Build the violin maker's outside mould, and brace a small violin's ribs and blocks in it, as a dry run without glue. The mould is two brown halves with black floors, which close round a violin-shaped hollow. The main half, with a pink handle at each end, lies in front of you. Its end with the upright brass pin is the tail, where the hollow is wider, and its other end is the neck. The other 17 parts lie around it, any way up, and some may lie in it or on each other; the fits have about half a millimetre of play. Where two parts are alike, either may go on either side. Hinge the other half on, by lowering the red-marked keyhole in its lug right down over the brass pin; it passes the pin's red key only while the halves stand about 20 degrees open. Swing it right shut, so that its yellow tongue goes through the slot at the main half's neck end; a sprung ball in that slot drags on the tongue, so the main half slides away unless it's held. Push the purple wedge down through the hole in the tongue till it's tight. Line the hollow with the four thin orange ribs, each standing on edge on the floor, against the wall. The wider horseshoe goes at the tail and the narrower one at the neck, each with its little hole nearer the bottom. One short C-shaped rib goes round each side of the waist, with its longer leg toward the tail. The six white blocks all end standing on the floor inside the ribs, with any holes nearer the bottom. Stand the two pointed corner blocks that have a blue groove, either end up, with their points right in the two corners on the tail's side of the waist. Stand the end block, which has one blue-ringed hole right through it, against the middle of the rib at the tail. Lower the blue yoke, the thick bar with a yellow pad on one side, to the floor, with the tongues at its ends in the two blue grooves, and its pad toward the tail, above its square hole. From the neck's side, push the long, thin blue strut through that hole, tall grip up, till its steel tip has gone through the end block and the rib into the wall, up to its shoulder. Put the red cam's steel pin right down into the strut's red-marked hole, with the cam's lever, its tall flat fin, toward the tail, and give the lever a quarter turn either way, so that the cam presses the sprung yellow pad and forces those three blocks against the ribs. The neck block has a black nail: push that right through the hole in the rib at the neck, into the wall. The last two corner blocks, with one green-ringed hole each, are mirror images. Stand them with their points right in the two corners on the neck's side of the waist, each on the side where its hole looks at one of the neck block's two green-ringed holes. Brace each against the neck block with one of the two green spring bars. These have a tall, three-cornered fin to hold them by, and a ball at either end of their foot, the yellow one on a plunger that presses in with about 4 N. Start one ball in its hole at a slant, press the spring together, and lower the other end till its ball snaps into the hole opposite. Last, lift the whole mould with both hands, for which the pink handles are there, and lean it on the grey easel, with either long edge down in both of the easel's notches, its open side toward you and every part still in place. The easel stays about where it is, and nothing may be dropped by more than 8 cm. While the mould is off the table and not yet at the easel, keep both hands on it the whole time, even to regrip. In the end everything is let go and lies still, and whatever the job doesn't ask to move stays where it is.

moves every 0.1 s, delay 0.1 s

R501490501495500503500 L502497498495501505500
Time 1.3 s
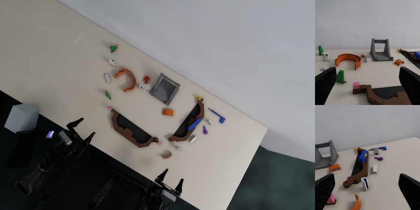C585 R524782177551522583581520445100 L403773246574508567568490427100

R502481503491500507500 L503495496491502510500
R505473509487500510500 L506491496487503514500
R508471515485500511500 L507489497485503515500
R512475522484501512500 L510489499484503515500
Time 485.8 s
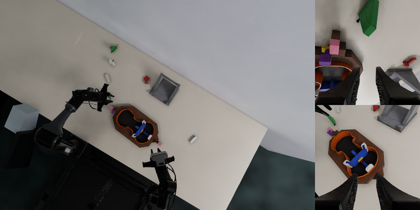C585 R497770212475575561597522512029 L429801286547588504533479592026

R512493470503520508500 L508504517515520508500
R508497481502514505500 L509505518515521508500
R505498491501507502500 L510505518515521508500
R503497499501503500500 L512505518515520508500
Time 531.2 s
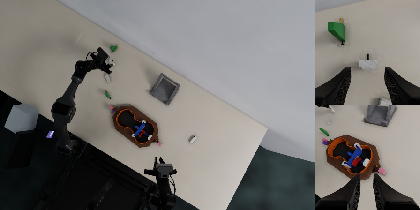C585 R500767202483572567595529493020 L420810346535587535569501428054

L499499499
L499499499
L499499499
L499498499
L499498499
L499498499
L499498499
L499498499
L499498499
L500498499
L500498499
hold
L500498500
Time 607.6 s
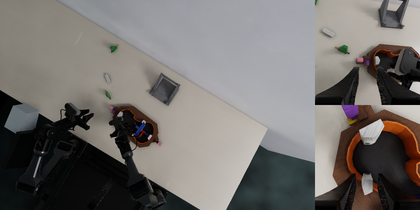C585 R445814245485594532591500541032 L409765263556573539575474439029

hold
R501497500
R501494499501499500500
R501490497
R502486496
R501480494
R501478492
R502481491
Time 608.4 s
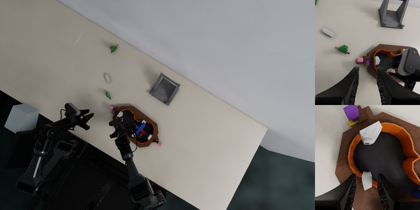C585 R446811245485593533591500541032 L409765263556573539575474439029

R501484492
R500490494
R500494495
R499496497
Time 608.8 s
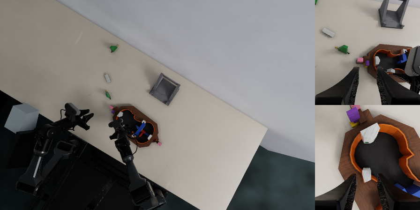C585 R446807243485593533591500541032 L409765263556573539575474439029

R499496497
R499496497
R499496497
R499496497
R498496497
R506493498500501500500 L500499508500502503500
R514489499500503501500 L499498516499503505500
R524481497500505502500 L500498529500506509500
R532475496500507504500 L501504538498508512500
R527476495500505504500 L501506533498508512500
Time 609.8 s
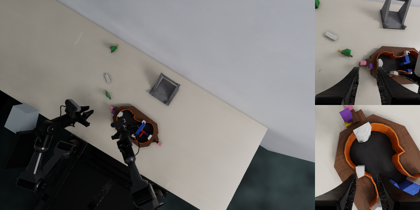C585 R451804243486593534593500538032 L409764269554575538574478437029

R527476492500506505500 L502511533498508512500
R528475489500506505500 L503514534497509512500
R532473487500507505500 L504516538497510513500
R533472485501507505500 L505520538497510513540
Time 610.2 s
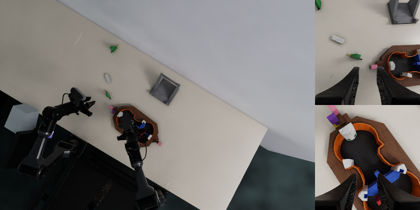C585 R460797242484592536595504532032 L410767280548581533573484433029

R533473483501507506500 L504524536497510512540
R532474482501507506500 L504526535497510512528
R521482487501504505500 L503518523497508509508
R520482485501504505500 L503520522497508509500
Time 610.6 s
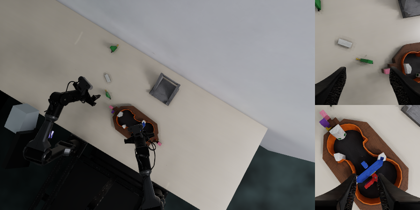C585 R473788237483590539597509522032 L411775294540588526568491427070

R522481481502505505500 L504524523497509509500
R528477477502507506500 L504529529497510510500
R519482484502505505500 L503522520498508508500
R518483482502505505500 L502524518497508508500
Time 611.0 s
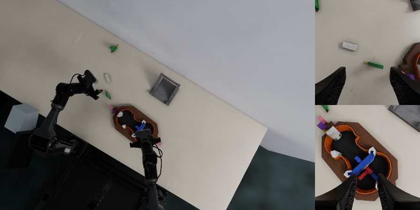C585 R481782232481588543598513515032 L412783303535591521563494422070

R519483478503505505500 L503527519497508508500
R524480472504507506500 L504533524497509509500
R516484480503504505500 L502525516497507507500
R514485478503505505500 L502527515497508507500
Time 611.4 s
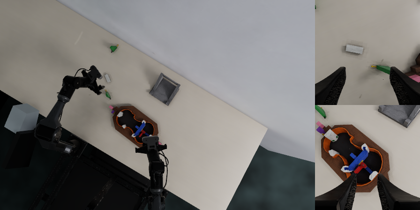C585 R489776226481586548598517509032 L413792310529594517558497419070

R515485473504505506500 L502530516497508508500
R519483467506507506500 L503536519497510509500
R512486476504505505500 L502528512497508507500
R509488477505504504500 L501526510497507507500
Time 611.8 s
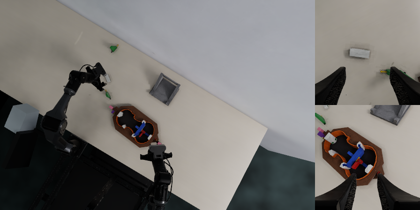C585 R495772217481582554598522502032 L413802316524596513553498415070

R507490477505504504500 L501524509498507506500
R507491476506505504500 L501525509498507506500
R505491479505504504500 L501524507498506506500
R503493484504503503500 L501519505498505505500
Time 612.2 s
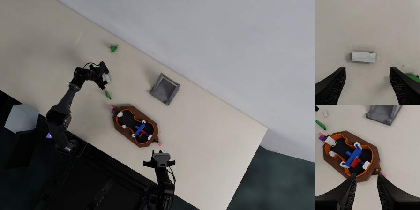C585 R499769210482578560597525497032 L413810320520597510548499412070

R501495486503502503500 L501514504498504504500
R499497488503501503500 L501512503499504503500
R499498489503501502500 L501510502499504503500
R498498490503501502500 L501510501499504503500
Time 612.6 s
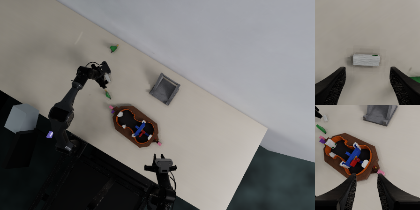C585 R501768206483575563596527494032 L413814321518598508546499411070

R498498491503501502500 L501510502499504503500
R499497492503501502500 L502510503499504503500
R498497493503500502500 L502509502499503503500
R497497495 L501506501499503502500
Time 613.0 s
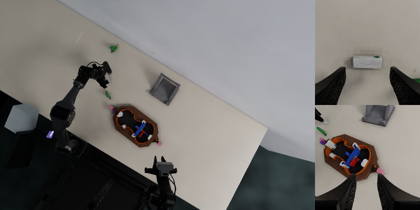C585 R501768203484573566596528492032 L413817322516598507544499410070

R496498497 L501503499499502502500
R496498498
R496498499
R496498499
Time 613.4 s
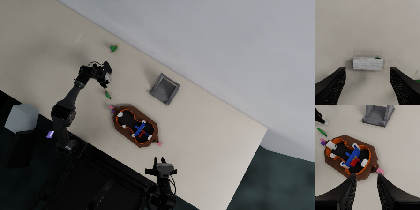C585 R501768203484573567595529492032 L414818322516598507544499410070

R496498499
R496498499
R496498499
R496498499
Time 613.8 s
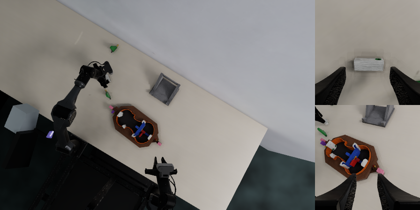C585 R501768203484573567595529492032 L414818323515599507543500409070

R496498499
R497498499
hold
hold
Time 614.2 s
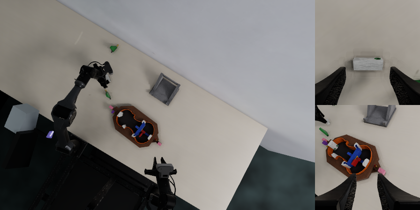C585 R501767202483572567595529493032 L414818322515599507542500409070

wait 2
L501506501
L501511501
L502512501
L502512501
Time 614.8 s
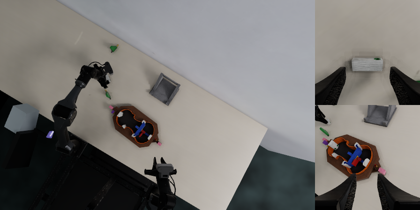C585 R500767202482572567595530493032 L414820322514599505542499409070

L502511502
L502511502
L502510501
L502510501
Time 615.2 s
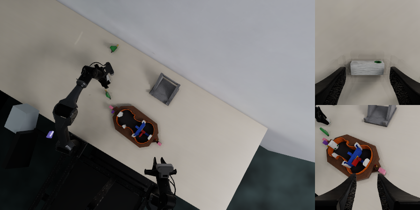C585 R500767202482572567595530493032 L414823322514599505542499409070

L502511501
L501509501
L501506500
L501504500
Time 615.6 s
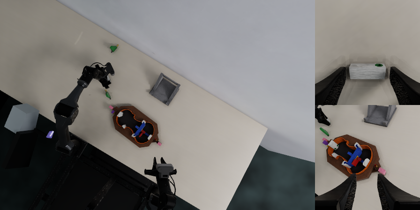C585 R500767202482572567595530493032 L415825323514599505542499409070

L501503500
L501503500
L501503500
L501503500
L501503500
L500503500
L500502500
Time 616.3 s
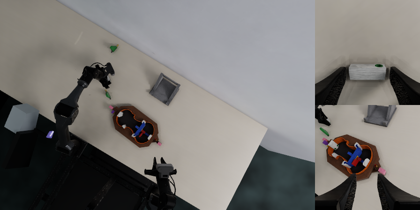C585 R500767202482572567595530493032 L415825322514599506542499409070

hold
hold
L501500500500501499460
L501500500500501499460
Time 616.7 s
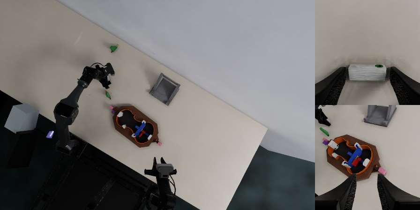C585 R500767202482572567595530493032 L415826322514599506542499409064

L501500500500500499460
L500500500500499500460
L500500500500499500460
L500500500500499500460
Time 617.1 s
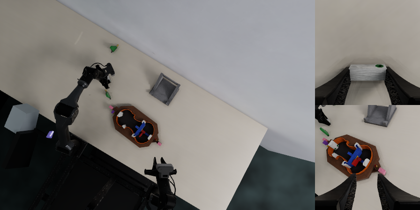C585 R500767202482572567595530493032 L415826322514599506541499409053

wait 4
R494495504500499503500 L506494497500502499490
R489489508501498506500 L511487494501504498490
R480485516501498511500 L520479487502508496490
R473484522500498515500 L528471482503510494490
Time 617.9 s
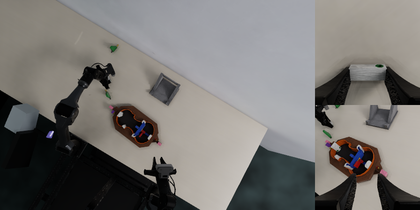C585 R499764203480570569595532495032 L416825321515599506539499408053

R474489521499498515500 L527471483503510493490
R473490522498498515500 L528470482504510493490
R471491524498498515500 L528470481504510493490
R469490526498498516500 L530469479504511492490
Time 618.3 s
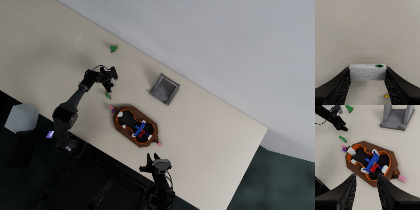C585 R490760210467566567589546498032 L425817315522597506529499404053

R477494520498499512500 L523475485504509493490
R477494519498500511500 L522475483504509493490
R474495520497499512500 L523474480504510493490
R470495523496499513500 L527470475504511492490
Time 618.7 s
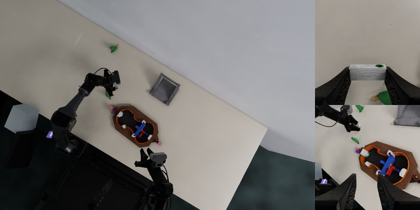C585 R482757216457563565582558498032 L432810309529596507520501402053

R477497518497500511500 L522475481504509494490
R481499514497500508500 L521475480504509493490
R483501513498500507500 L521474477504509493490
R482502514498500506500 L523471473505511492490
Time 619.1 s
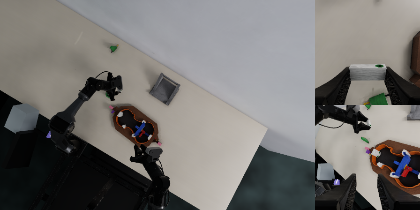C585 R475755221449559563575566498032 L439804302535593506509503400053

R486503511498500505500 L519476479504509493490
R492503507498501503500 L519476478504509493490
R497503504 L519475475504509492490
R498503504 L521472469505511491490
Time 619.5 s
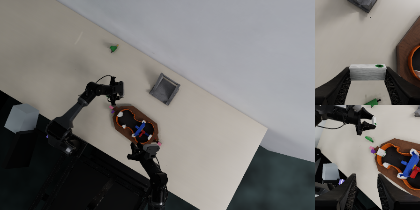C585 R471755223446558562572569498032 L445797294542591505499506400053

R499503504 L517476476504509493490
R499503503 L516476476504509493490
R499503503 L516475473504509492490
R499503503 L517473467505511491490
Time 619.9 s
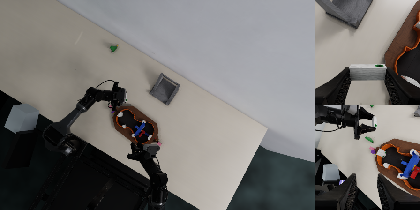C585 R471755223447558562572570497032 L451791286549587504489510401053

R499504503 L514477474504509492490
R499504503 L513477474504509492490
R499504503 L513476471504509492490
R499504503 L515473465505511491490
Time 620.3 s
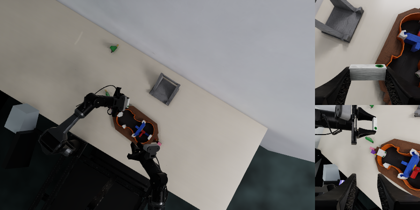C585 R471755223447558562572570497032 L455785276555583502480515403053

R499504503 L512478472504508492490
R499503502 L510478472504508492490
R500502501 L509477469504509491490
L510475463505511490490
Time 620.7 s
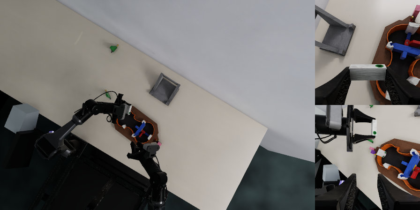C585 R470756224447558562571570496032 L458779267561579499472520406053

L509479471504509492490
L508479470504509491490
L506478468504509491490
L506476461504510489490
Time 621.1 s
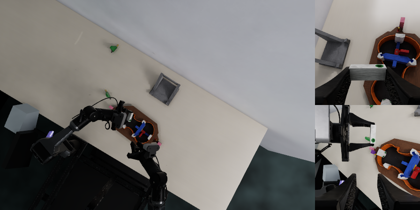C585 R470756224447558562571570496032 L461773256567574495464527411053

L505480470504508491490
L505481472503507491490
L504483474503507492490
L503484473503507492490
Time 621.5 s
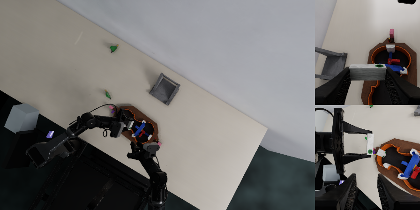C585 R470756224447558562571570496032 L462768246573568491458534416053

L503485476503506493490
L502487481503505494490
L503489484502504495490
L503491487501503495490
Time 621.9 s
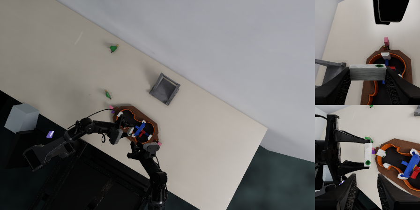C585 R470756224447558562571570496032 L463765238576564488454539420053

L504493489501502495490
L504493490501502496490
L504493490501502496490
L503493490501502496490
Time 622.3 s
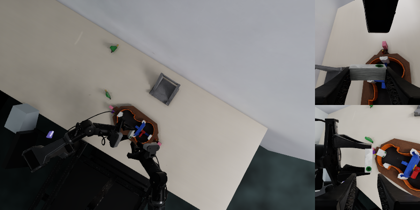C585 R470756224447558562571570496032 L464765235577562486453541422053

L502493492501502496490
L502493495501501497490
L501493497
L501494498
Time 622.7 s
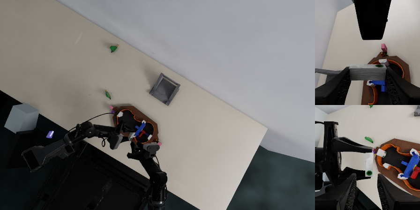C585 R470756224447558562571570496032 L465765233578561485452542423053

L500494499
L500494499
L500494499
L500495499
L500495499
L500494499
L500494499
L500494499
L500494499
L500494499
L500495499
L501497500
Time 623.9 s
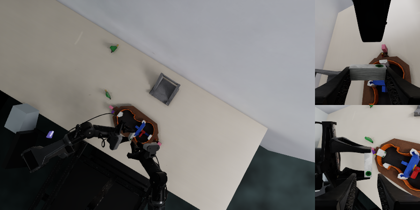C585 R470756224447558562571570496032 L465764233579560486453543423053

L501498500
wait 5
R496505504
R492509508
R490512511
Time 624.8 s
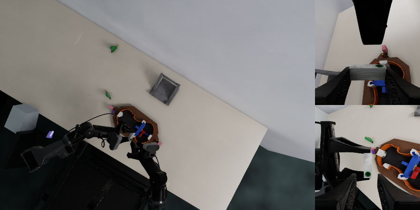C585 R470757225447558562572570496032 L465763232579560486453543423053

R489512511
R493507508
R493505507
R493504507
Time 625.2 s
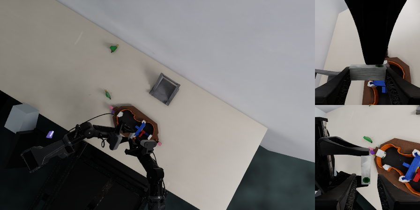C585 R467761228447559561572569496032 L465763232579560486453543423053

R494504506
R493504506
R494504505
R494504505
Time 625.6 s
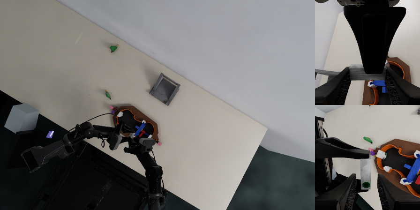C585 R466762230448559561572569496032 L465763232579560486453543423053

R495503505
R495503504
R496501503
R497500502
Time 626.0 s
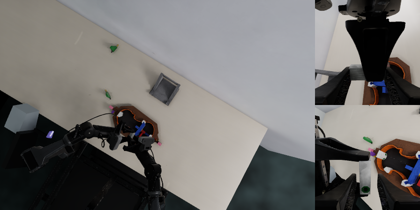C585 R464764231448559561572569495032 L465763232579560486453543423053

R498499501
R498499500
R498498500
R498498500
R499498500501500501468
